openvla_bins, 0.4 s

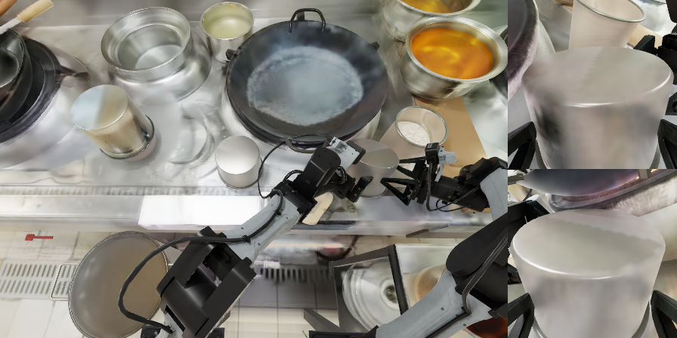R 367 9 639, -79 -32 52, 61 -48 63, 96. L 261 -2 634, 82 -26 52, 56 58 -59, 97. Camera 709, -5 -42 -91

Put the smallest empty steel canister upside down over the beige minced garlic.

128 128 128 128 129 128 205 128 128 128 128 128 127 205
